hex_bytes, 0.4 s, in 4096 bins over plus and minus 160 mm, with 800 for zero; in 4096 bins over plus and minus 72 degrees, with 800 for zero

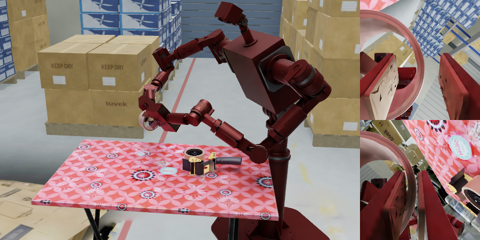R -128 685 1835, 10 32 -94, 56 76 32, 7. L -141 626 1758, -69 21 70, -56 -77 -32, 30. Camera 845, 0 34 94, 100 0 0

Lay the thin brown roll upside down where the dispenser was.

800800800800800800FFF7E47FE8328008008009E5
